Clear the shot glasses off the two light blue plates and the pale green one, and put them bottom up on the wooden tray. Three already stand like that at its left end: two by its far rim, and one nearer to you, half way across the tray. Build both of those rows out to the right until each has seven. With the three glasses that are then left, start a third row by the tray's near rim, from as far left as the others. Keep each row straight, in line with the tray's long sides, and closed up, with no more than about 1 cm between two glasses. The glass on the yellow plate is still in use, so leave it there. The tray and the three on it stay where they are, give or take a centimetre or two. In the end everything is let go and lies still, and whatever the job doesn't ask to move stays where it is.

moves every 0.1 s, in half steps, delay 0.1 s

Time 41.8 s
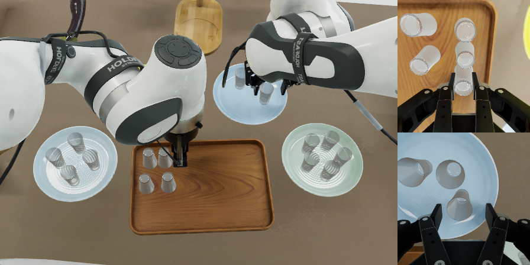C561 R541700385500600500600500503062e580583285 L490702343500600501495499600027e411575278

R495500508500500500460 L506498506
R496496506500500500460 L504496504
R500496504500500500460 L502494502
R502496500500500500467 L500496500
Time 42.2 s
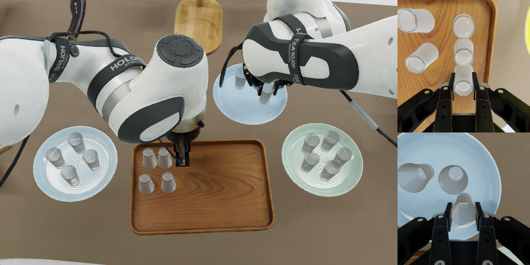C561 R540701386500600500600500503033e580583286 L491702344500600501495499600027e411575279

R502498496498500500467 L498498498
R502500496498500500467 L496498496
R502500496 L496498496
R502500496 L496498496
R502500496 L496498498
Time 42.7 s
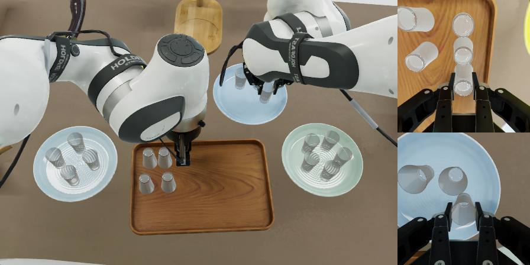C561 R541700386500600500600500503033e580583286 L491702344500600501495499600027e412575279

hold
R500482498 L498498500500500500524
R500466498 L498498500500500500524
R500438500501500508490 L498486500500500500524
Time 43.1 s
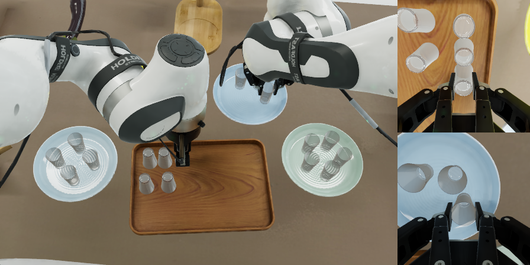C561 R541700386501600500600500503033e580583285 L491702344500600500495500600035e412575279

R500414498501500514490 L498474500500500500515
R502422494501500516490 L498472500
R495414484500498528490 L498464498
R489410479498496538490 L496458494
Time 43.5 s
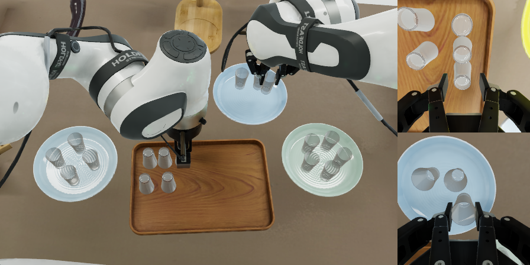C561 R540690388495600500600505501033e582581283 L492700345499600500495500600051e411575279

R490428477498496534490 L495464492
R486424471498496536490 L495466490
R476420463498496538490 L497470488
R473432462500496534490 L497474486
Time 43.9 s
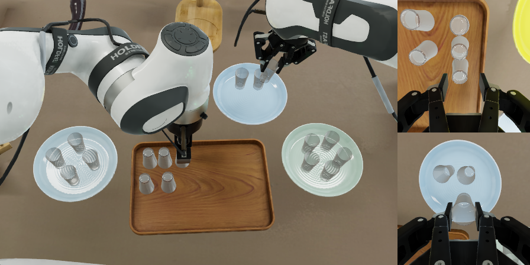C561 R538679388478598499598522500033e586578279 L491696345498600501495498600051e411574277

R467432456500496538490 L495480478
R457432449501496544490 L490486469
R450440443501496550490 L483488453498504496500
R450446441501496552490 L474492440
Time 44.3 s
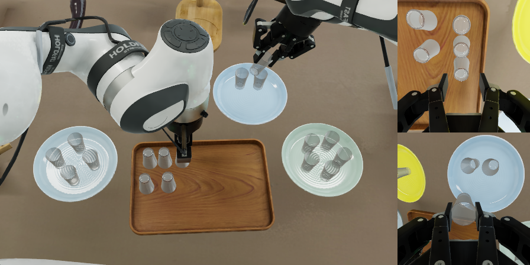C561 R531669384458591498591542500033e589576275 L492695344499600501494499600051e411574274

R452464441503496552490 L465492430
R452480441503498550490 L459492426
R452490441503498550490 L460490432
R454494443503500550490 L462492440
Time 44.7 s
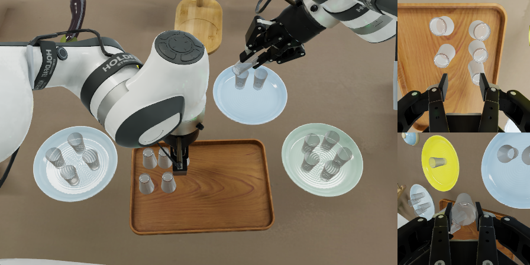C561 R522665378436577496577564501033e590574272 L489694335498600499495501600051e409572268

R455494447503500550490 L467494452
R457492449503502548490 L473496462504502496500
R473492458504502536490 L480498473504502494500
R476492463504502532490 L487498483502502494500
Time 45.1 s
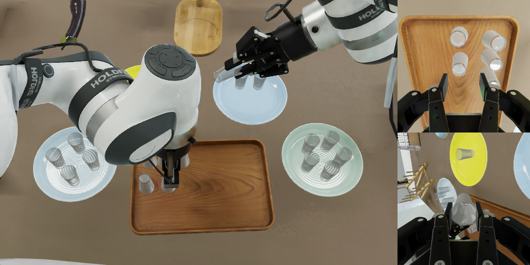C561 R513665373420559496559580500033e591574271 L485694330497600499495500600051e408571262

R476490467504502532490 L491500489502502494500
R476490469504502532490 L493500490502502494500
R486494477506502524490 L493500490502502494500
R489498483505502522490 L493500490502502494500
